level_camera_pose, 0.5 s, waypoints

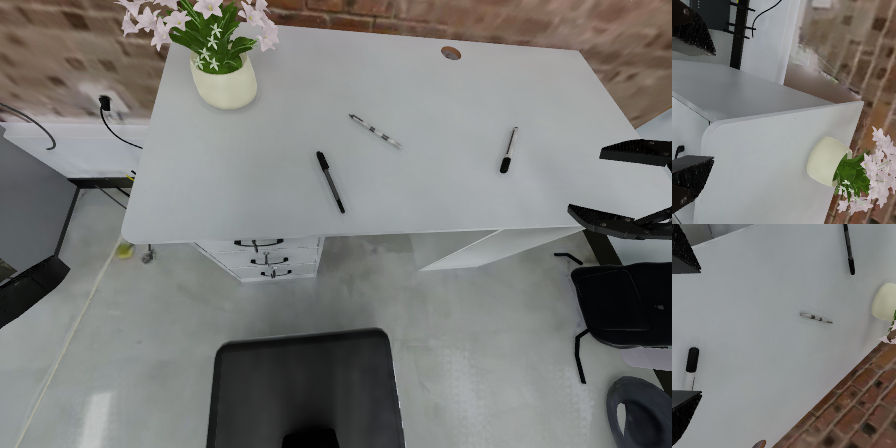R 432 291 226, -55 58 60, 44 -41 80, 69. L -348 357 80, 17 49 85, 95 -32 -1, 55. Camera 413, 11 91 39, 99 -12 0
R608573306445558560544459580069 L413589270517549585595468499055

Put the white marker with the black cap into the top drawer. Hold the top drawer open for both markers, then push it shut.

R610581325468587538471453583052 L428622272514531594561423516024
